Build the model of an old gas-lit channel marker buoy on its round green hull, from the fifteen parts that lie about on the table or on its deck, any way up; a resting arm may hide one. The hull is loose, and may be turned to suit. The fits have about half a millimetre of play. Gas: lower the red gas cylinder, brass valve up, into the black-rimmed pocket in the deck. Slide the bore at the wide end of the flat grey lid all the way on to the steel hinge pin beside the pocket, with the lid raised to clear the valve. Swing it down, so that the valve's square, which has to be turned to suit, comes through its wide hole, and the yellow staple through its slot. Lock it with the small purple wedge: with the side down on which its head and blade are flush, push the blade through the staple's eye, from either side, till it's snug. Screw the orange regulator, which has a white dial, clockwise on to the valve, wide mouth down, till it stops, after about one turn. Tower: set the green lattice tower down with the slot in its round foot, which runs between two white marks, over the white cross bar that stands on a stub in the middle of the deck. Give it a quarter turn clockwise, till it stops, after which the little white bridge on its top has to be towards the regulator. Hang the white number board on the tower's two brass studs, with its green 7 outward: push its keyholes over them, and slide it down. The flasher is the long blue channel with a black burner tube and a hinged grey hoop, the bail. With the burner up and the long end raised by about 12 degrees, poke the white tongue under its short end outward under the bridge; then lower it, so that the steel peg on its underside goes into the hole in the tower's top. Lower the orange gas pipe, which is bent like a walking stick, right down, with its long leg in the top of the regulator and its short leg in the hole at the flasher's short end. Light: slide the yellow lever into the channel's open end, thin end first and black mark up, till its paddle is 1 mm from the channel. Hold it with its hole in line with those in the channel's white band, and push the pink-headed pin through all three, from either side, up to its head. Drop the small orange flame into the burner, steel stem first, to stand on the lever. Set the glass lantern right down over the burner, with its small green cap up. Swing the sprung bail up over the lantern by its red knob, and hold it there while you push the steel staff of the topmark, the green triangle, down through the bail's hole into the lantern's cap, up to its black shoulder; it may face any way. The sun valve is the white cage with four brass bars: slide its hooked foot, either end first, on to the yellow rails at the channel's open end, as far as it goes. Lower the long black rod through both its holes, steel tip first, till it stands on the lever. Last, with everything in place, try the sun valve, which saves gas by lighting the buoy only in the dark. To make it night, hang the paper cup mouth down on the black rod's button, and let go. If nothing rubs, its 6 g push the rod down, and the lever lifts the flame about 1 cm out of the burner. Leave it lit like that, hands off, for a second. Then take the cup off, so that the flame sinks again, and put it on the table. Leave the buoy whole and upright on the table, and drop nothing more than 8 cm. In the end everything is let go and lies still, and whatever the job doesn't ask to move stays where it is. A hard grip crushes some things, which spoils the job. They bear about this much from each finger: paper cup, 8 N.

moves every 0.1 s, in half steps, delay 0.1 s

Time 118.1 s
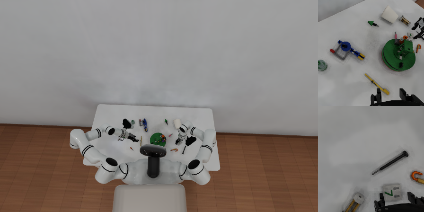C560 R545865365500600500421500439057e578756333 L451836363544589511564478426045e380734324

L471500496496496499500
L475500496496496499500
L481500495496498501500
L483500496496496501500
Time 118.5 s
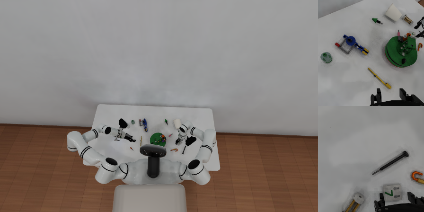C560 R545865365500600500421500439057e578756333 L446836362544589510565476428045e378733321

L486500498
L484500498
L484500498498496498500
L490500500
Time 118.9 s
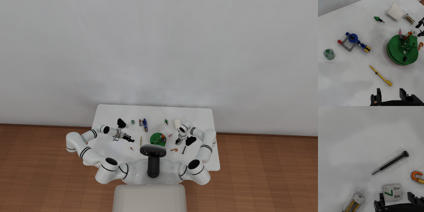C560 R545866365500600500421500439057e578756333 L443836362544589510566475429045e377733319

L495502497
hold
hold
hold
